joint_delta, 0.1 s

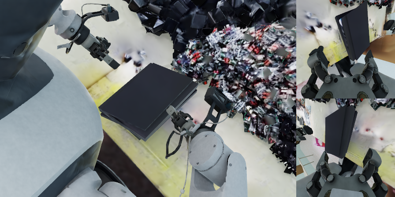R joints -89 -33 75 -130 -7 23 52, 324 -138 182, 34 60 -73, 24 -80 -54, 113. L joints 90 -28 -71 -128 3 17 -44, 314 152 180, 33 -59 -74, -25 -81 53, 113. Camera 37 -287 987, 30 30 -91, 71 -70 0

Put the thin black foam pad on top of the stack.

R457524558502522456508508 L564526436498472469521508
